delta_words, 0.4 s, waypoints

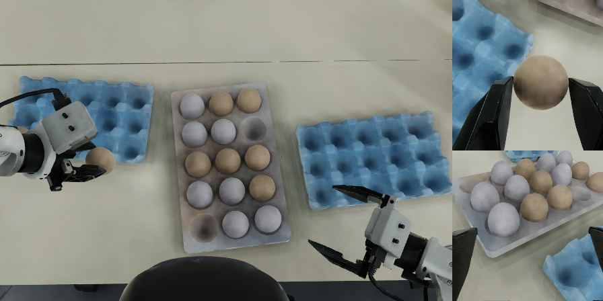R 147 629 132, -84 28 46, 46 -9 88, 82. L -194 611 213, 51 83 23, 45 -2 -89, 38. Camera 725, 0 94 35, 100 0 0

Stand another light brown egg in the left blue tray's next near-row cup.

R right 0 L left 106 down 10 away 56 ccw 13 tipleft 2 close 12
